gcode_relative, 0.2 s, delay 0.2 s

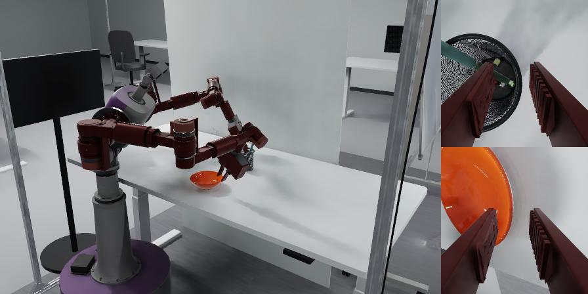R 443 -71 87, -37 34 -86, 64 -58 -50, 24. L 536 188 124, 42 7 -90, 5 -100 -6, 27. Camera 602 -1715 827, -9 93 -34, 99 10 0

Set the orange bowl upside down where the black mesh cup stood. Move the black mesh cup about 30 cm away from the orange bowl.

T1 G91 G1 X-1.4 Y1.8 Z-3.4 A0.0 B0.0 C-0.2 S23.9
T2 G91 G1 X1.6 Y0.6 Z-2.9 A0.0 B0.0 C-0.1 S26.5
